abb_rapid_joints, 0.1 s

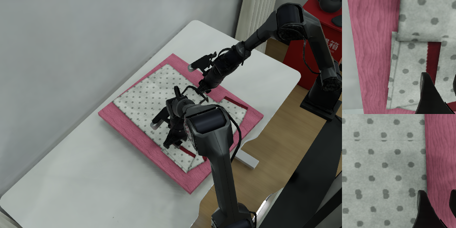R joints 30 123 -62 -44 26 80, 376 -154 119, 36 -12 -93, -19 -98 6, 31. L joints -31 121 -71 -1 43 -28, 312 102 122, -2 -3 -100, -7 -100 4, 32. Camera -43 617 1222, 34 -44 -83, -80 -60 -1
T_ROB_R: MoveAbsJ [29.8,123.1,-62.3,-43.7,25.9,79.8], vmax, fine, tool0;
T_ROB_R: g_MoveTo 30.8;
T_ROB_L: MoveAbsJ [-30.6,121.0,-71.0,-0.7,43.4,-27.9], vmax, fine, tool0;
T_ROB_L: g_MoveTo 31.7;

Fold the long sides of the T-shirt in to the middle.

T_ROB_R: MoveAbsJ [29.6,124.2,-64.2,-48.0,26.7,81.5], vmax, fine, tool0;
T_ROB_R: g_MoveTo 32.1;
T_ROB_L: MoveAbsJ [-30.9,121.7,-72.5,0.4,44.5,-31.2], vmax, fine, tool0;
T_ROB_L: g_MoveTo 32.1;
